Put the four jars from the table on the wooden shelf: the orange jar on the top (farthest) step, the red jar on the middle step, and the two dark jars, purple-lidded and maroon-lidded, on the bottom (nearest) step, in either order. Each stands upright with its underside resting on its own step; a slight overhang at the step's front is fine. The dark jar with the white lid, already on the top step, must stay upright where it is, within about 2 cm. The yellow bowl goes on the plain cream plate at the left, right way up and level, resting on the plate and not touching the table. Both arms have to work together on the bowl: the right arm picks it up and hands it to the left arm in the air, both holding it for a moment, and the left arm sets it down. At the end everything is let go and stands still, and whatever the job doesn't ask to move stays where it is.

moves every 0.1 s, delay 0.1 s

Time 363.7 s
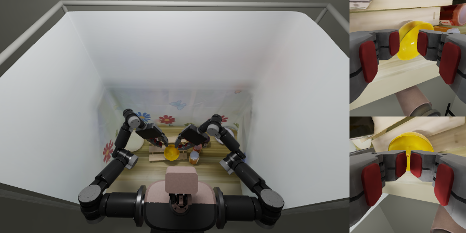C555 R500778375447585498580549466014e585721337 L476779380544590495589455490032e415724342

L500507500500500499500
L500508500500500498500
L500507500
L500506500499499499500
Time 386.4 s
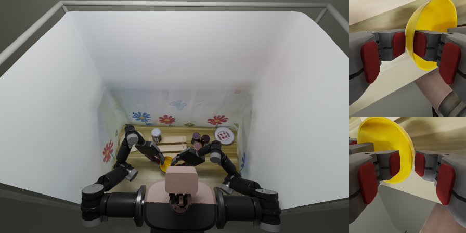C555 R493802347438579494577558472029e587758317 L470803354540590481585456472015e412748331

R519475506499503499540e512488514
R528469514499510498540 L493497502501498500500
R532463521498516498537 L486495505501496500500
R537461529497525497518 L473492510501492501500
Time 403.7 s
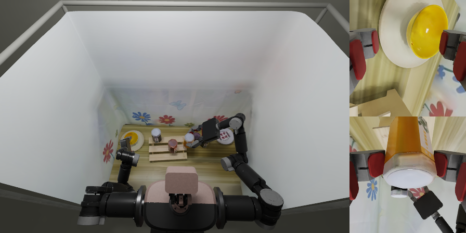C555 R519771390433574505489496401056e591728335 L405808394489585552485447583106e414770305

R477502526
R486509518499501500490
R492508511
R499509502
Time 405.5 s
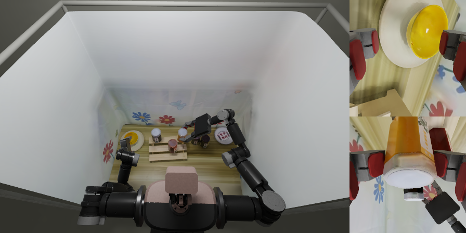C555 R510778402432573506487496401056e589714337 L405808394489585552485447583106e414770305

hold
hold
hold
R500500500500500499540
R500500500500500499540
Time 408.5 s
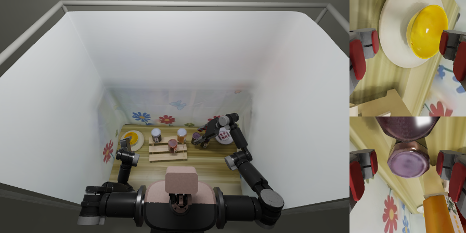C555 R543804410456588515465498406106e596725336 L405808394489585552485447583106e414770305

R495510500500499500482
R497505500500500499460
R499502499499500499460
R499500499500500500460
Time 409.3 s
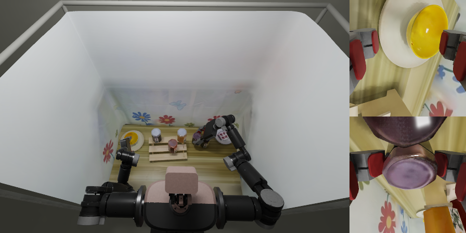C555 R541809410457589514466498406058e594725336 L405808394489585552485447583106e414770305

R500487500
R499481501
R499477501
R500480501
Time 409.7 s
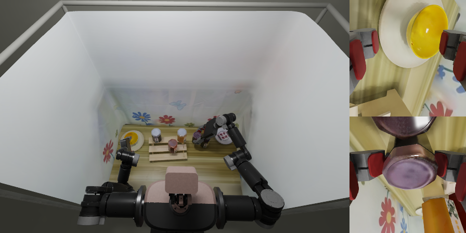C555 R541803410457589513466498406058e594722337 L405808394489585552485447583106e414770305

R500484501
R499491500
R499497500
hold
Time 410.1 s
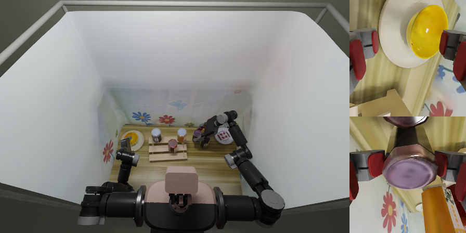C555 R541798410457589514466498406058e594719338 L405808394489585552485447583106e414770305

hold
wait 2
R498495495
R495491489500502500490
R490484478500504500490
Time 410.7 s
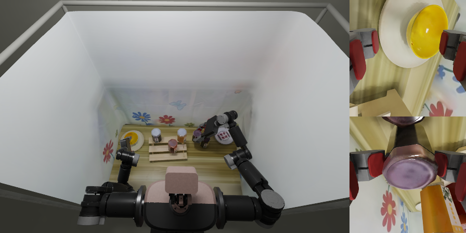C555 R540796409457589514465498406058e594722337 L405808394489585552485447583106e414770305

R485477468500504501490
R482475459501503501490
R481476451500504500490
R479481449501503501490
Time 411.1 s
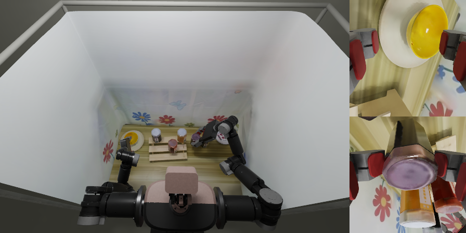C555 R535787393458589517459498409059e588735332 L405808394489585552485447583106e414770305

R481491443500502501490e486525485
R477499451500505501490e489524484
R476508460499508501490
R470514474499513501490
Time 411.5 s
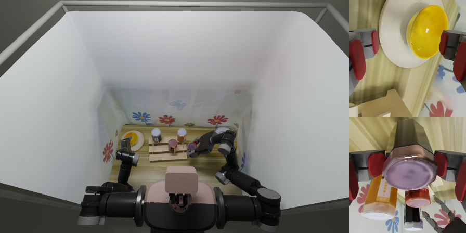C555 R526784372459589520451497413059e580744326 L405808394489585552485447583106e414770305

R465516487499517502490
R471518496499515501490e500511493
R479519500498512500490e508506500
R490515502500506500490
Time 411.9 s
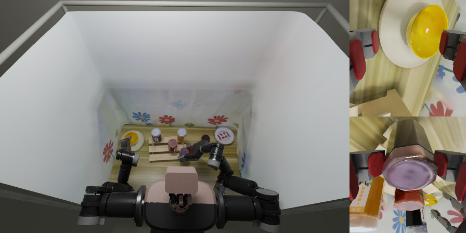C555 R512791368462589527433494426059e574751319 L405808394489585552485447583106e414770305

R497510501
R499505500
Re503498503
Re503498504
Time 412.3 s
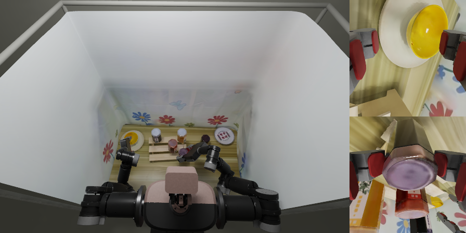C555 R511794368463588528430494429059e575753319 L405808394489585552485447583106e414770305

hold
hold
hold
R501502502499501499490
R501504504
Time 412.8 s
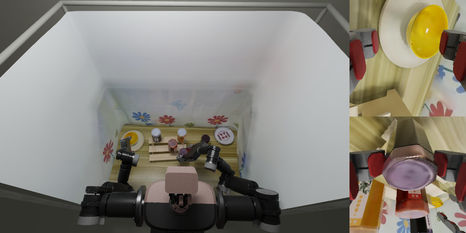C555 R511795369464589528430494429059e577753319 L405808394489585552485447583106e414770305

R501507506
R501509507e512500506
R502511506499500499490e512499506
R503510507
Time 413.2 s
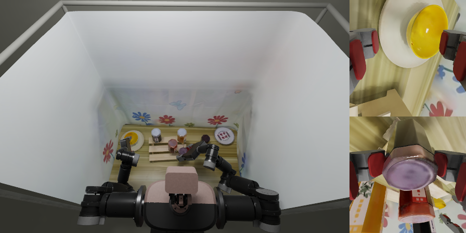C555 R511798371464589528429494430059e579752320 L405808394489585552485447583106e414770305

R502506503
R501504501
R500502500
hold
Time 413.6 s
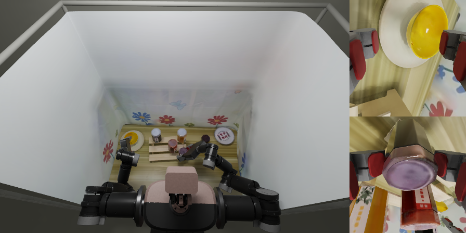C555 R511800372464589527429493429059e580753321 L405808394489585552485447583106e414770305

hold
hold
R500500500500500500540
R500500500500500500540
R500499500500500500540
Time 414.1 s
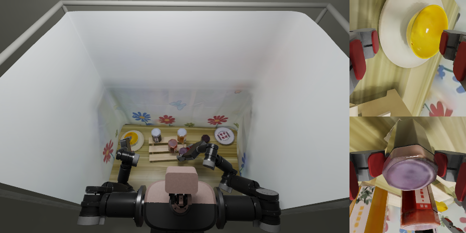C555 R511800372464589527429493429074e580753321 L405808394489585552485447583106e414770305

R500499500500500500517
R502495499500500500516
R504490497500500500505
R506480495
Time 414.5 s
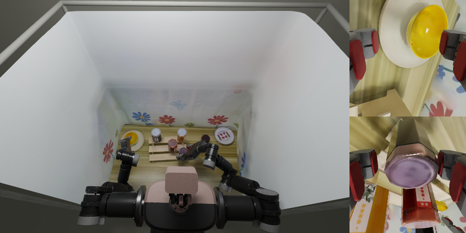C555 R512799372465589528429494429105e580752321 L405808394489585552485447583106e414770305

R508471493e498486511
R505462493501502501500e493479513
R503456495502504501500
R506462504503507501500
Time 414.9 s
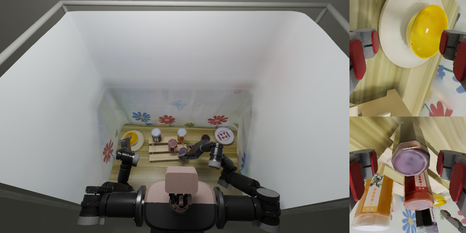C555 R516786369465589529428494431105e579746325 L405808394489585552485447583106e414770305

R512471513504510502500
R526488525505513502500e517498508
R538501535506515502500e530509506
R549510540506516501500
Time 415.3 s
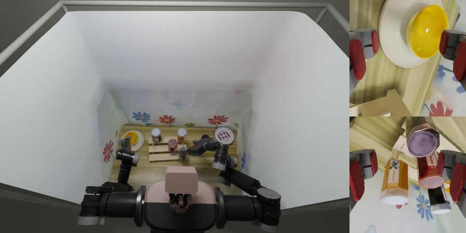C555 R523776376468586540417496444106e580742327 L405808394489585552485447583106e414770305

R551514540505517501500
R553521535505518501500
R551525528506517502500
R545528518505515501500e516536470
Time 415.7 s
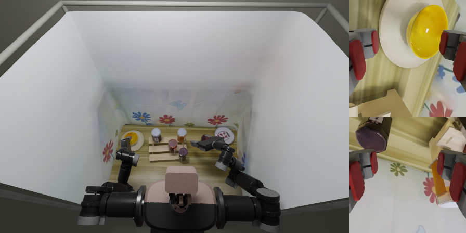C555 R545783392479581555406497467106e593752324 L405808394489585552485447583106e414770305

R538530508503513501500e506535465
R527522503502509501500
R518518500501506500500
R507508500501503501500e497510486
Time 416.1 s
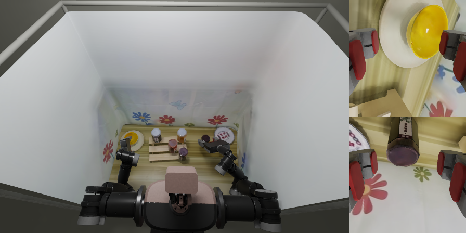C555 R560793396487578562401497483106e598763313 L405808394489585552485447583106e414770305

R502502499e493505492
R499501498
hold
hold
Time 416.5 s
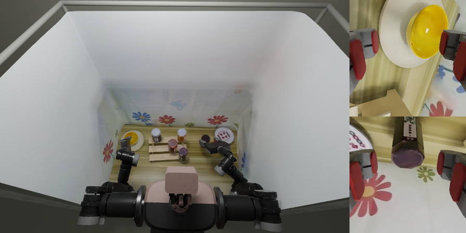C555 R561794396488577562401497485106e597766310 L405808394489585552485447583106e414770305

hold
R500505503
R499509505
R498517509e494507489
R497522514e492508487
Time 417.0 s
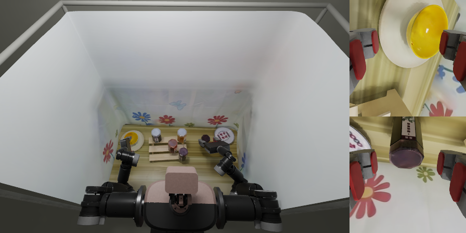C555 R561797398488577563401497485106e598766309 L405808394489585552485447583106e414770305

R497522514
R498520514
R500514509500500499482
R500508505500500499482
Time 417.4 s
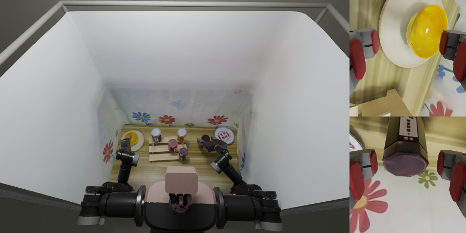C555 R559805404488577563401497485097e597769305 L405808394489585552485447583106e414770305

R500504502500500499460e494501498
R501501500500500500460e493501498
R499500500500500500460
R500501499499501500460
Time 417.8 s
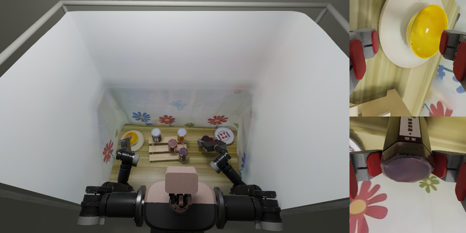C555 R560808404489578562401498485056e596769304 L405808394489585552485447583106e414770305

R499499500500500500460
R500499501500500500460
R501494500
R499487500
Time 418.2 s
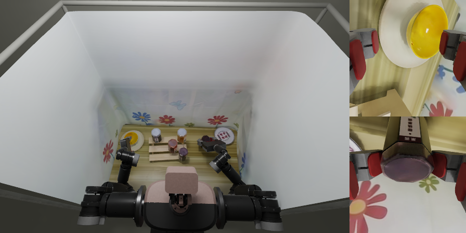C555 R560807404489578562401498485056e595769305 L405808394489585552485447583106e414770305

R499481501
R499477500
R499479501
R499484501
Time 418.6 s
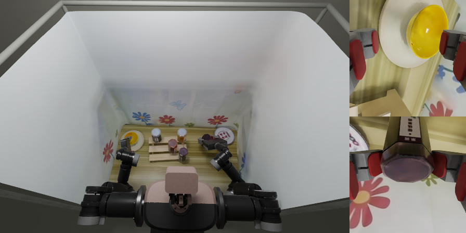C555 R560800404489578562401498485056e593766309 L405808394489585552485447583106e414770305

R500491501e491497502
R500497500e493501498
hold
hold
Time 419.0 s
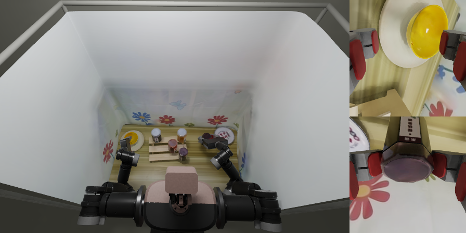C555 R560796404489578562401498485056e590764311 L405808394489585552485447583106e414770305

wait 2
R495495498500495500490
R490489495500491500490
R481478491501483501490
R473469487501475501490
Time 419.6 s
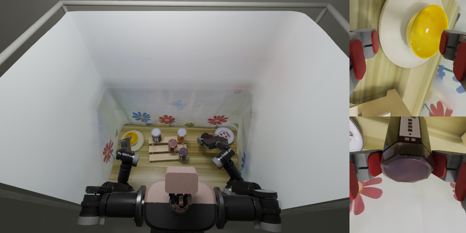C555 R556793402482578560404498474056e591762313 L405808394489585552485447583106e414770305

R465460482501472501490
R460456478501471501490e490469527
R459454475501476500490e481466525
R456457470500481501490
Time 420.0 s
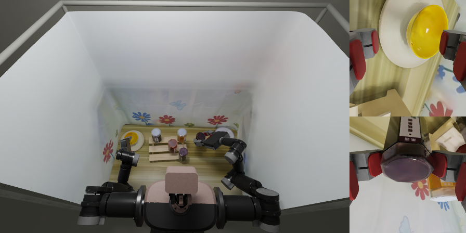C555 R541777394459577548422498437056e590753322 L405808394489585552485447583106e414770305

R455459466501485501490
R456460463501489500490
R451464463501488500490
R449471467500488501490e486472508
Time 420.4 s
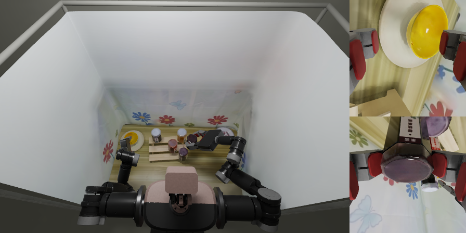C555 R521759380449577539437498422056e579739329 L405808394489585552485447583106e414770305

R444480471500487501490e495477508
R444488476501485499490
R438495478500483500490
R435501480500483500490
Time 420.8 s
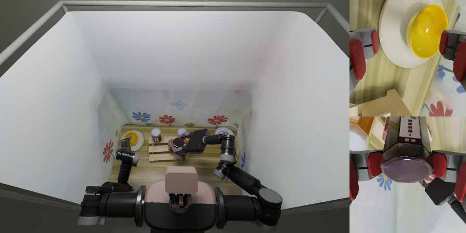C555 R496751369441576527456497410056e574730331 L405808394489585552485447583106e414770305

R442512485500485499490e497485504
R447520488499487500490e502487505
R456534494500490500490
R464549499500492499490
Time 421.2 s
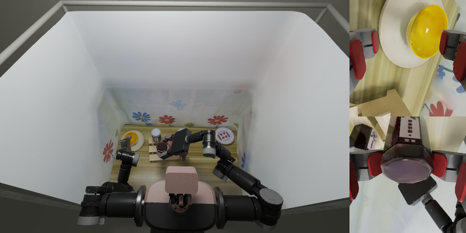C555 R470757363436575513477497403056e571725331 L405808394489585552485447583106e414770305

R472557501499494499490
R476563503499496500490e504516497
R482555502500497500490e505512498
R489547501
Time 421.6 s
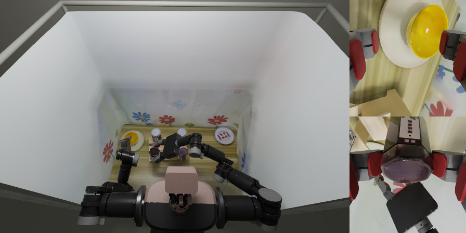C555 R457780364434575507486497401056e569731329 L405808394489585552485447583106e414770305

R492530501499499499490
R497517500
R499506500
hold
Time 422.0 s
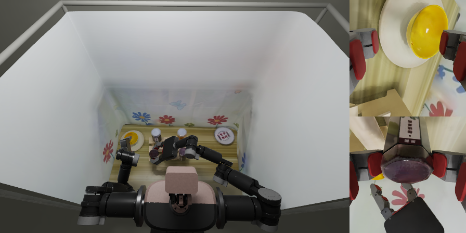C555 R455792365435576506487497401056e569734328 L405808394489585552485447583106e414770305

hold
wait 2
R500502502501500501490
R499504503
R499508505
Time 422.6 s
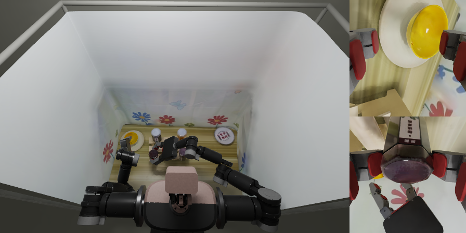C555 R454792365434575507487497401056e569735327 L405808394489585552485447583106e414770305

R499511507501500500490
R499510506
R500510505501500501490
R500507503
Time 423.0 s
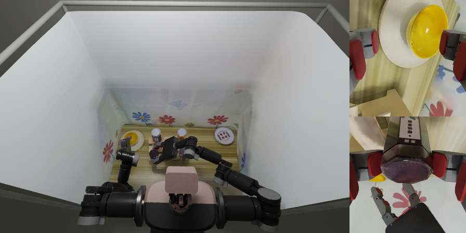C555 R454796368434575508487499401056e569736327 L405808394489585552485447583106e414770305

R500504500
hold
hold
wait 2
R500500500500500500540
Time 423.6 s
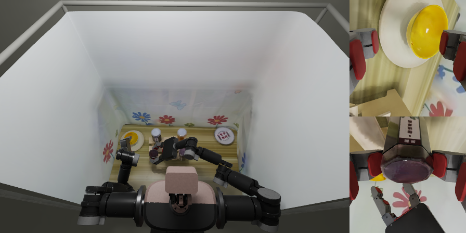C555 R453797368433574508487499401056e570737326 L405808394489585552485447583106e414770305

R500500500500500500540
R500500500500500500540
R501500500500500500520
R503494500500500500518
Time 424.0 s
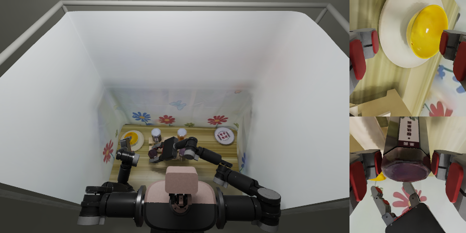C555 R453797368433574508487499401093e570737327 L405808394489585552485447583106e414770305

R505489500500500500506
R507476500
R508463500
R508457501
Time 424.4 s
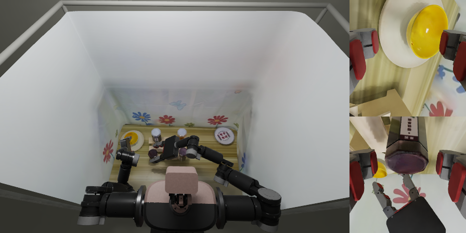C555 R455789368433574508488499401105e571735328 L405808394489585552485447583106e414770305

R507456502
R504466501
R502477501e505480508
R501489500e505487506
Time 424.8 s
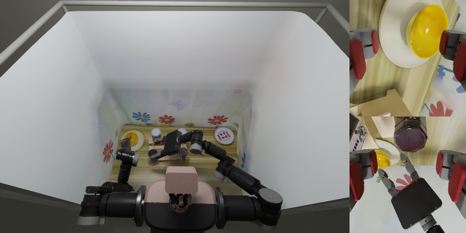C555 R458774368433574508488499401105e572727331 L405808394489585552485447583106e414770305

R502498502
hold
hold
hold
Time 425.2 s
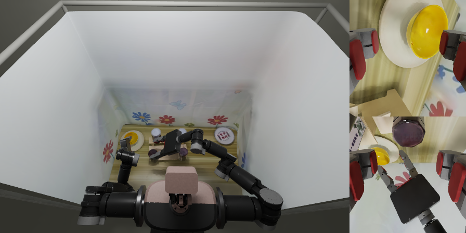C555 R458771368433574508488500401106e573724332 L405808394489585552485447583106e414770305

hold
hold
hold
hold
